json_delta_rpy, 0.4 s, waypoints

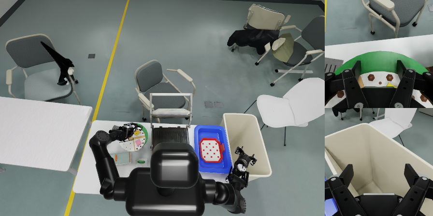R 374 -610 151, 72 -54 -44, -60 -80 -1, 87. L 512 254 150, 55 -3 -84, -8 -100 -2, 66. Camera -135 25 1423, 55 2 -84, 7 -100 2

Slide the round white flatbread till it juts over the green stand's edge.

{"right": {"position": {"x": 0.2, "y": 0.0, "z": 0.1}, "grip": 1.00}, "left": {"position": {"x": 2.5, "y": -0.3, "z": 0.0}, "rotation": {"roll": -0.1, "pitch": -0.4, "yaw": 0.0}, "grip": 0.75}}
